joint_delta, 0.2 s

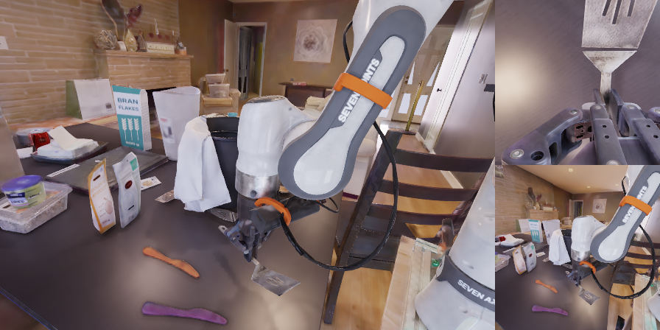R joints -9 6 30 -153 -7 159 46, 387 161 74, 0 2 -100, 32 95 2, 12. Camera 159 507 480, 54 -74 -41, -79 -60 5

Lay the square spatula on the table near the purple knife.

R537549491511389522498488
